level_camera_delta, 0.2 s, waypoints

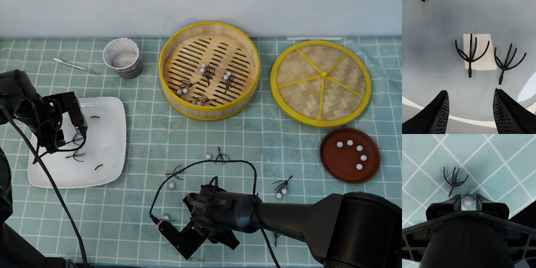R -3 836 119, 0 100 0, 71 0 -70, 23. L -363 790 328, 0 100 0, 41 0 -91, 38. Camera 855, -3 92 38, 100 3 0

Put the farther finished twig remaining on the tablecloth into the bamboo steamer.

R500499501500500500499 L500500500500500500501
